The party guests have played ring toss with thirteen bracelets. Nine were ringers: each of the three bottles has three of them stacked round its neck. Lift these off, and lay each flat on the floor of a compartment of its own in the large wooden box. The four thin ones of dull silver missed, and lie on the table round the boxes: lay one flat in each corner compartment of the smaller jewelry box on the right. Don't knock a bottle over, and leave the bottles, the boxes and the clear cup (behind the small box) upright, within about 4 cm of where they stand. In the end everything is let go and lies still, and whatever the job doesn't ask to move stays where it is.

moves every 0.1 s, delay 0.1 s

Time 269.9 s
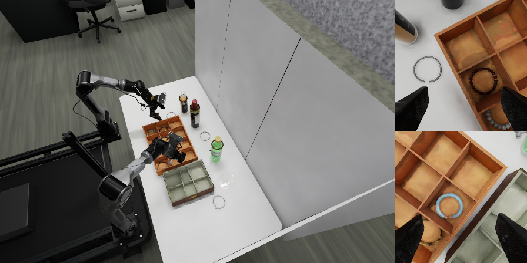C557 R479749378520592532586499449082 L452750448535594499490503401082

R544475499506507493500 L524486531499483496500
R533482499504505495500 L517489524499487497500
R533483498504505495500 L517490524499487497500
R537482499505506494500 L519489526499486496500
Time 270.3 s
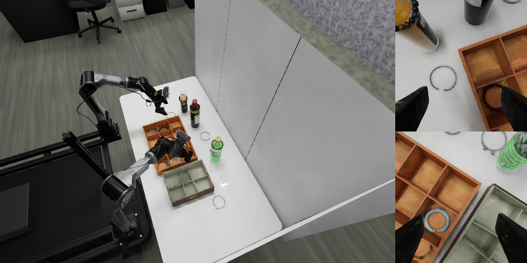C557 R489743378527589536582499442082 L459747456539592504504502400082

R543478499506507493500 L523487531499483495500
R532483499504505494500 L516490524500488497500
R533482498504505495500 L518491525500487497500
R537481498505507494500 L522491528499486496500
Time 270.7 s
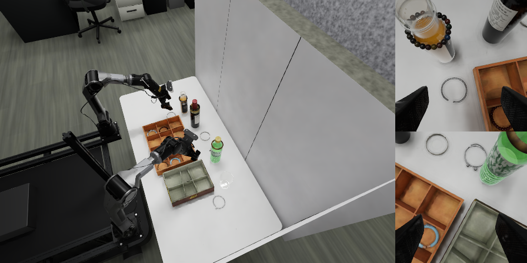C557 R500738379533586539577499437082 L466744463542590509518502402082

R543477497506508494500 L526489534499484495500
R532483497504506495500 L518492525499488497500
R533484499504506495500 L519500521499491498500
R537484501505507495500 L523508519499493499500
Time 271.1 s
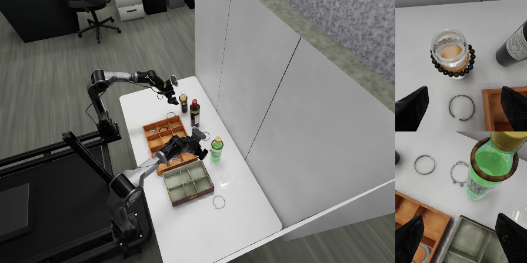C557 R510734379540582541573499431082 L474742471545588515530501405082

R544482501506508494500 L527513521499493499500
R533485499504506495500 L519509517500495499500
R528494503503504496500 L515506513500496498500
R525501506501503497500 L513503511500497498500
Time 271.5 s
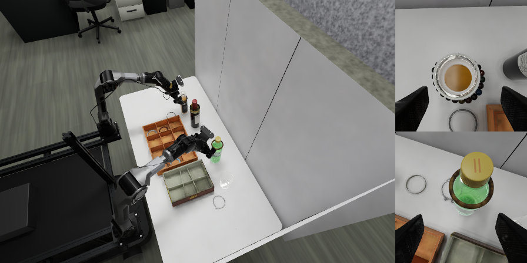C557 R521730380545578543568501426082 L480747475543589516534500406082

R525504508501502497500 L513503511
R523504506501502497500 L511503510
R520500503501502497500 L509502509
R517499502501502497500 L506499507
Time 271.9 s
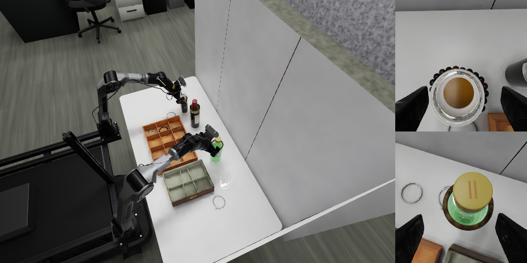C557 R527734384546578543567501425082 L484749477543589516535500406082

R514498501 L504497507
R513498501 L502496506
R512499501 L502496506
R512499501 L502496506
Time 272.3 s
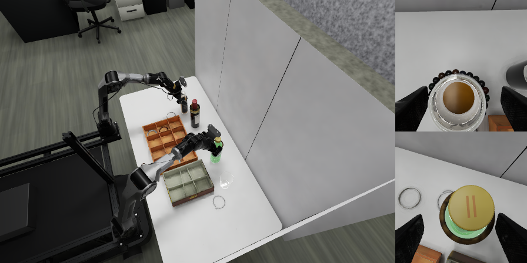C557 R529736386547577543566502425082 L485750477543589516535500406082

R512499501 L502496506
R511497499 L502497506
R509495497 L501497506
R508493496 L501497506
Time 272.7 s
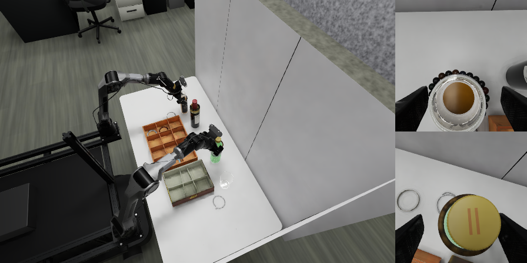C557 R531737387547577543566502425082 L485749477544589516535500406082

R507492496 L501497506
R507493496 L501497506
R507494495 L501497506
R507494495 L501497504
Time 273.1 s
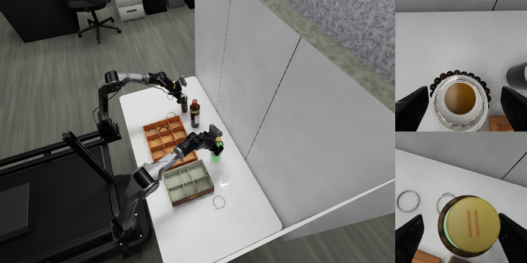C557 R531737387547577543566502425082 L485749478544588517536500407082

R506494495 L502498502
R506494496 L501499501
R506494496
R506494496
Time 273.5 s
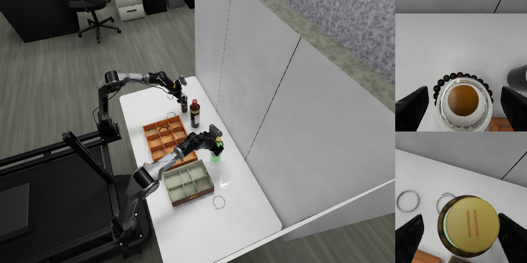C557 R531737387547577543566502425082 L485749478544588517537500407082

R506494496
R506494496
R506494496
R504495497
R502496498
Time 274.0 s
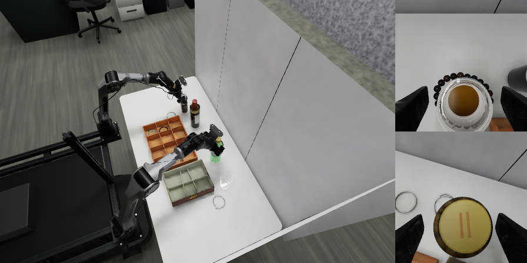C557 R532737386548577542565501424082 L485749478544588517537500407082

R501497499
R501497500
R501497500
R501497499
hold
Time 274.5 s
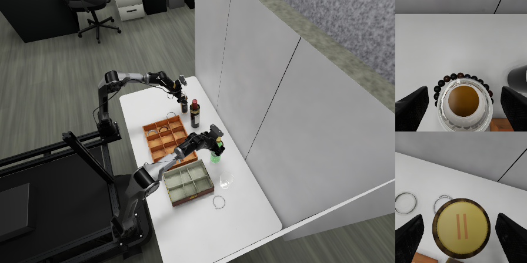C557 R532736386549576542565500424082 L485749478544588517537500407082

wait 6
R500499500500499500495 L500500500500500500495
R500499500500499500495 L500500500500500500495
R499499500500500500492 L500500500500500500492
R499499501500500500492 L500500500500500500492
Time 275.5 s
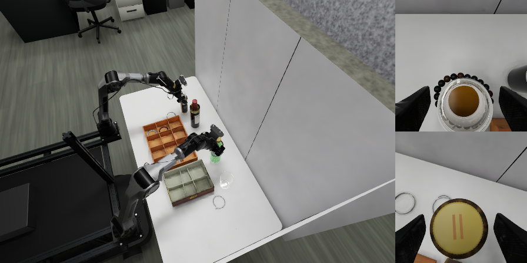C557 R533736386549576542565500424076 L485749478544588517537500407076

R499499501500500500492 L500500500500500500492
R499499501500499500492 L500500500500500500492
R498500501500499500492 L500500500500500500492
R498500501500500500492 L500500500500501500492
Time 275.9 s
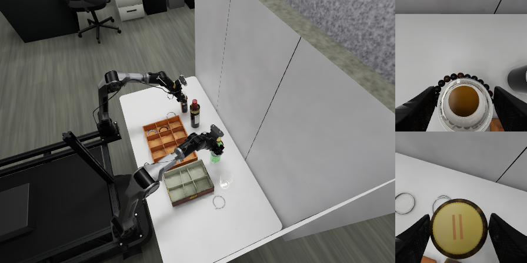C557 R533736386549576542565500424064 L485749479544588517537500407064

R498500501500500500492 L500500500500501500492
R498500501500500501495 L501500499500501500492
R498500501500499500495 L501500499500500500495
R498500501500499500506 L500500499500500500495
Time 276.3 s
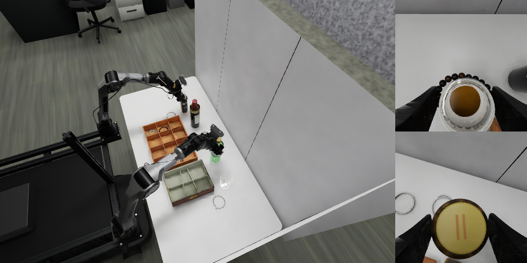C557 R533736386549576542565500424062 L485749479544588517537500407061

R498487501 L500493499500501500506
R498475501 L500487499
R498462501 L499483499
R497459501500500500500 L497483499
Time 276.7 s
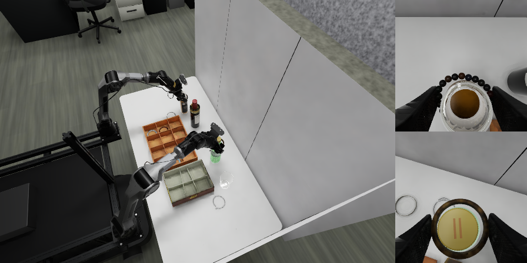C557 R534730386550575543565500424062 L486747479545588518537500407061

R495469501 L497485498
R494477502499499502500 L497482497
R495481502 L497479497
R495490502 L497476497
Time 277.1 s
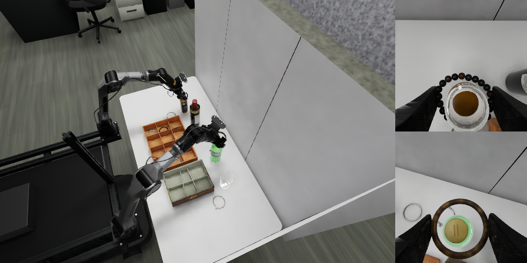C557 R534717386552574543564500423062 L486743479544588518537500407061

R494499502 L497476497
R494505503 L497477497
R495507504 L497482497
R496506503 L497485497
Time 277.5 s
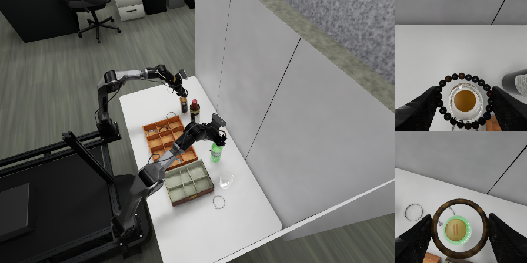C557 R534714386552574543564499423062 L486737480544588518537500407061

R496506503 L497486497
R496505504 L496486497
R495504504 L496486497
R495504504 L496486497
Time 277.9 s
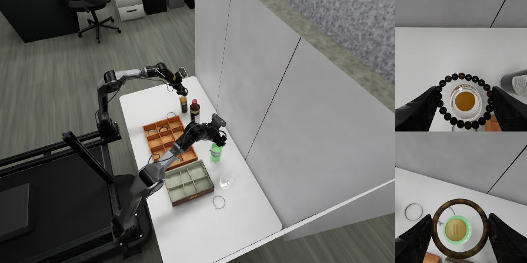C557 R534714386551574543564499423062 L486735480544588518537500407061

R495505504 L497486497
R495505504 L497489497
R495504504 L496492496
R496504503 L496495496
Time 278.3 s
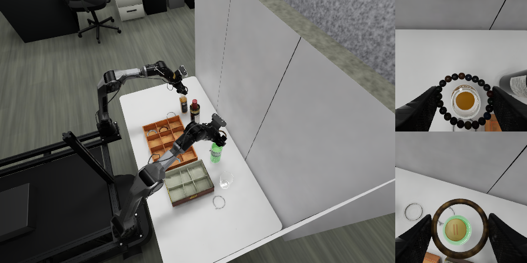C557 R534714386551575542564499423062 L486732480545588518537500407061

R496504503 L496495496
R496505504 L496495496
R495505504 L496495496
R495505504 L496495496
R495505504 L496495497
R495505504 L497496497
R495505504 L499499498
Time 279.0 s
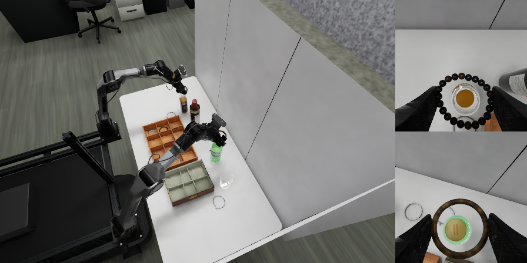C557 R534714386551575542564499423062 L486731479545588518537500407061

R496504503 L499500498
R496504503 L499499498
R496504503 L499499498
R496504503 L499500498
R496504503
R496504503 L499499498
R496504503 L499499498
R496504503
R497504503
R496504503
R496504503
R496504503
R496504503
